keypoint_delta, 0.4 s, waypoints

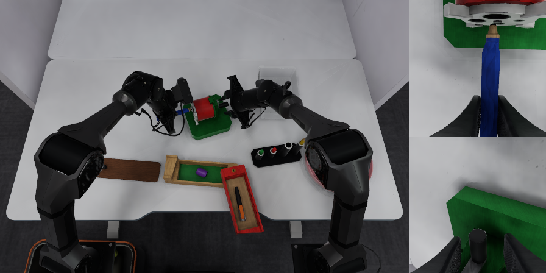R 69 804 470, -47 82 33, 27 49 -83, 38. L -108 783 424, 13 98 18, 31 13 -94, 13. Camera 876, 0 91 41, 100 0 0

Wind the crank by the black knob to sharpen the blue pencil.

R496505504499496505501502499 L513497502496498511505501487
